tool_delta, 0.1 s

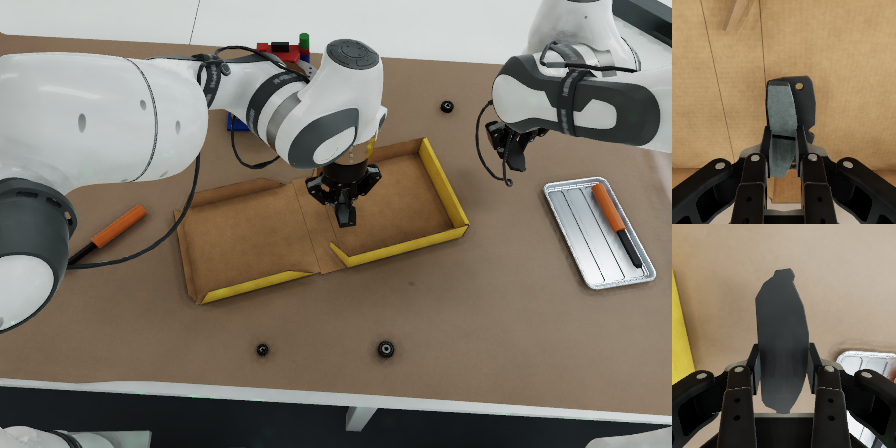R 364 726 576, 9 100 3, 95 -9 29, 38. L 40 771 470, 1 100 -5, 96 1 28, 21. Camera 837, 3 87 49, 100 -4 0

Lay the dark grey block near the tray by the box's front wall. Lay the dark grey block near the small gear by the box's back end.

R504500499501500499462 L510509507499506498479
